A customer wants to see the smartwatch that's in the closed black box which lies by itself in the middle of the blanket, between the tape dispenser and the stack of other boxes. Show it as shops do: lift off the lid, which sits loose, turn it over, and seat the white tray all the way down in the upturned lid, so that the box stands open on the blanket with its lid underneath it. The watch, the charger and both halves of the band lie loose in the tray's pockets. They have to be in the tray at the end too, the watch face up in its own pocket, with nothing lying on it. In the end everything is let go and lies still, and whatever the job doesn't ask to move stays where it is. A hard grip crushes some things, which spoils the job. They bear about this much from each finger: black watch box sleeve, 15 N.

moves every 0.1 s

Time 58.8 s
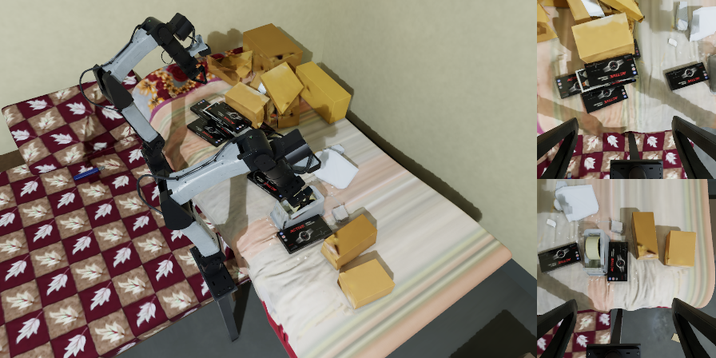C550 R527683395541588525552500414098 L440681534541588526554499416098

L519517486501509500500
L538533471502518501500
L549544459502525502500
L548544457502525501500
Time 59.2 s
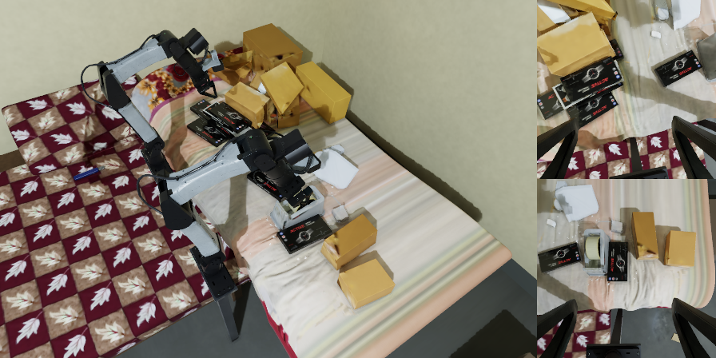C550 R527683395541588525552500414098 L453693524545588517534501406098

L548543458503525501500
L549545459503525501500
L550548459503526503500
L549551459503527504500
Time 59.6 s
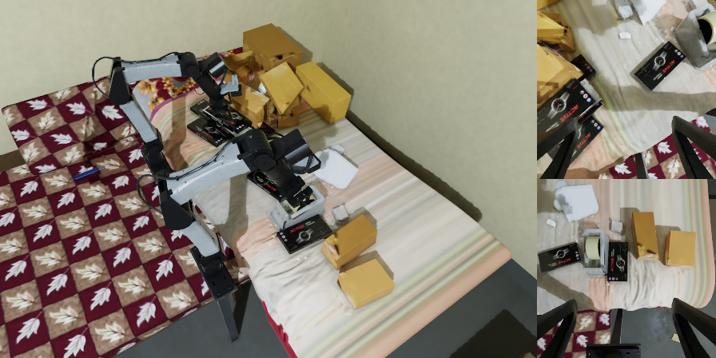C550 R527683395541588525552500414098 L471708510548587506506503400098

L550550458504528503500
L550549457504529502500
L550549456504530502500
L550549455503531503500
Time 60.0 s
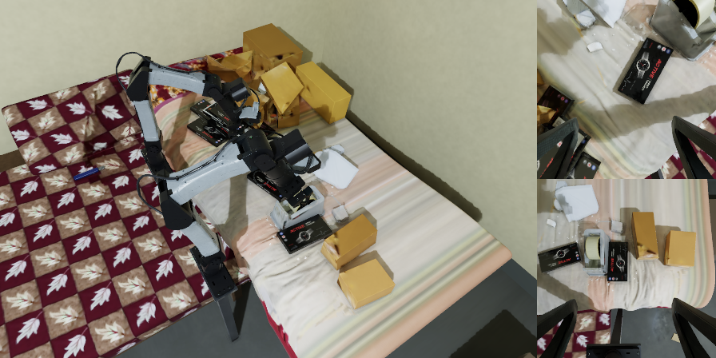C550 R527683395541588525552500414098 L487723498546589497480508402098

L552546455502531501500
L559538454502532498500
L559534455501532496500
L556535457501533496500
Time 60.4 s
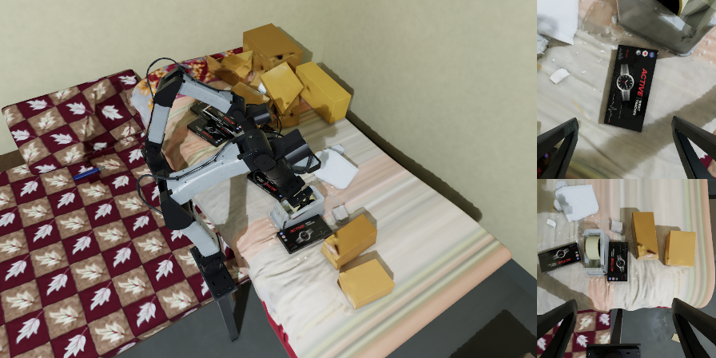C550 R527683395541588525552500414098 L502743484538592487451508413098

L549537462500524496500
L545538465499515495500
L538539469498508496500
L534540473498505497500
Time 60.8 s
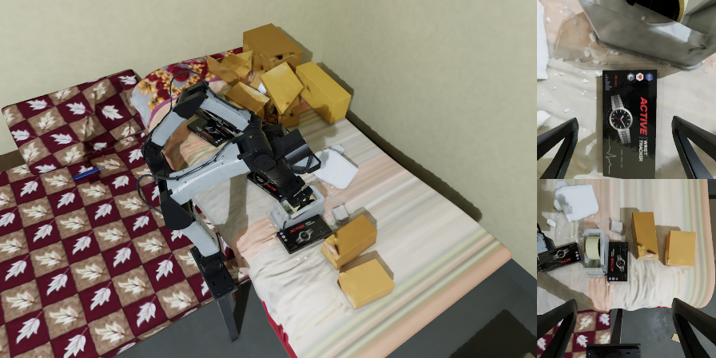C550 R527683395541588525552500414098 L516761473535592481435509424098

L523525482498503497500
L515508489498501497500
L513494493498501496500
L513490494498500495500
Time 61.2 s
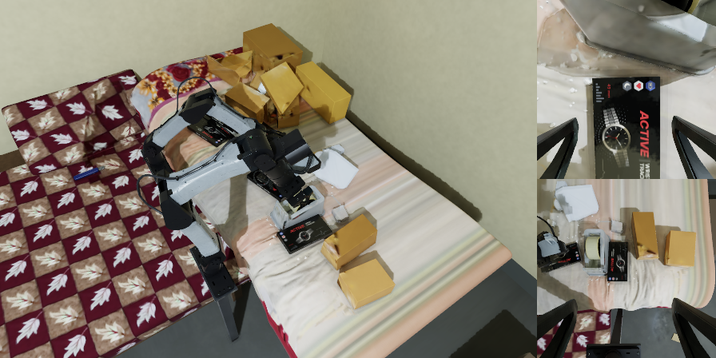C550 R527683395541588525552500414098 L518768471534592481434509425098

L513491494498500496500
L511492494498500496500
L509493495498500497500
L504498496
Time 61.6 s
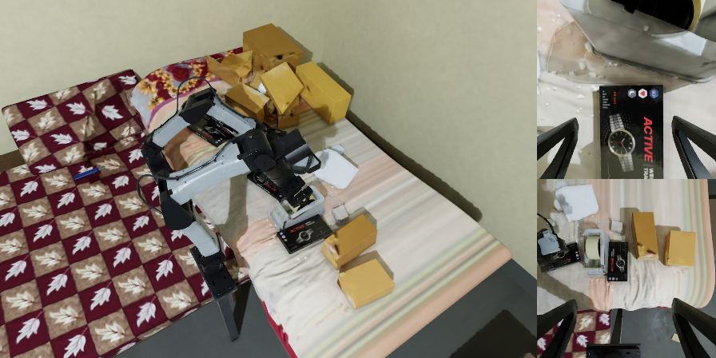C550 R527683395541588525552500414098 L521766470537591480434511425098

L502499497
L500501498
L500502499
L499502499
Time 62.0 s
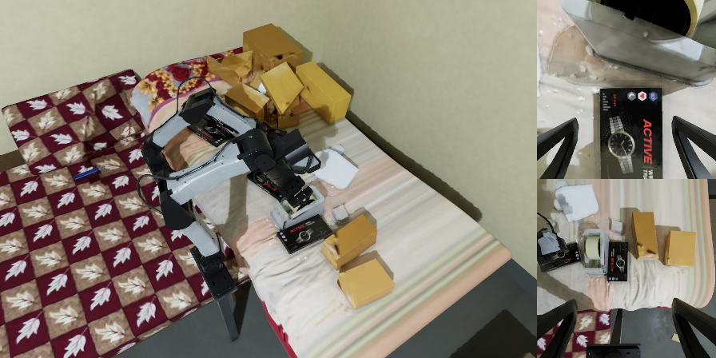C550 R527683395541588525552500414098 L521765470537590479434510425098

hold
hold
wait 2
L495508500
L489515499499501500500
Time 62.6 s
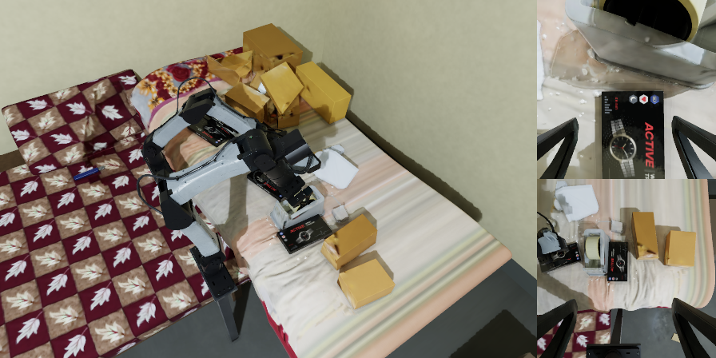C550 R527683395541588525552500414098 L522765469540589479435512425098

L481523499
L475527499499501505500
L482522500500501503500
L488519501
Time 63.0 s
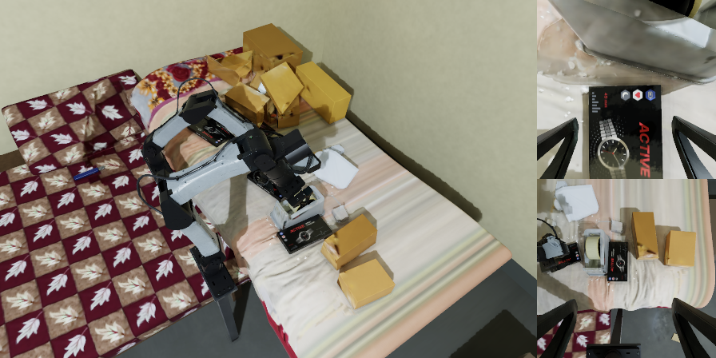C550 R527683395541588525552500414098 L519771469540589478434511425098

L490520501500500503500
L491523502500500504500
L489520502501500504500
L490514502501500504500
